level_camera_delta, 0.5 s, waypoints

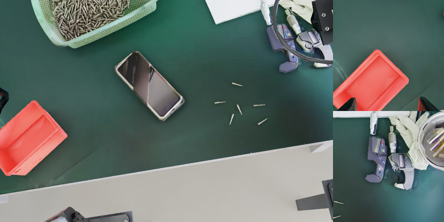R 213 578 321, -15 89 43, 95 2 30, 98. L -383 574 201, 1 91 42, 100 1 -3, 46. Camera 839, -13 95 27, 99 13 0

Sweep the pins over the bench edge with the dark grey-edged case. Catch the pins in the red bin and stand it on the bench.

R438529499499495498500 L498519488503520500499
